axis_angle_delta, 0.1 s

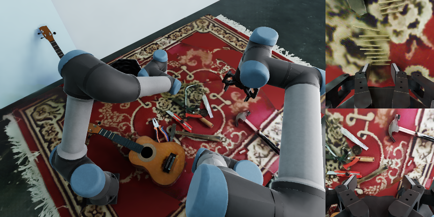R 324 -310 317, -4 -1 -100, -65 -76 3, 85. L 599 22 23, 2 1 -100, -48 88 0, 40. Camera -144 8 968, 53 0 -85, -2 -100 -2

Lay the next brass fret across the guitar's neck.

right position: 0.0 0.0 0.0
left position: -0.1 0.2 -0.5; rotation: 0.46 0.63 -0.63 0.5; gripper: 4.0
